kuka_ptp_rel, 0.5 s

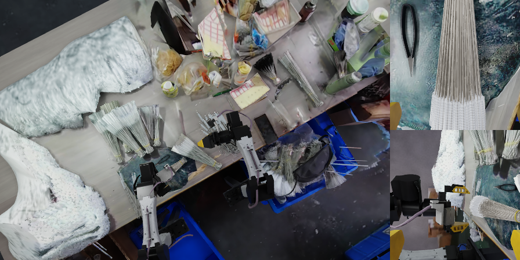R joints -16 95 68 -59 -77 -4, 329 -153 213, 28 94 -22, 8 -24 -97, 90. L joints -19 93 73 -66 9 62, 278 112 112, 2 -16 -99, -99 -16 0, 94. Camera 286 -95 1341, 10 -5 -99, -49 -87 0

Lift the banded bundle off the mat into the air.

R: PTP_REL {A1 0.00, A2 -0.16, A3 -0.40, A4 0.37, A5 -0.10, A6 0.17}
L: PTP_REL {A1 0.15, A2 3.72, A3 -11.44, A4 14.77, A5 0.04, A6 1.57}
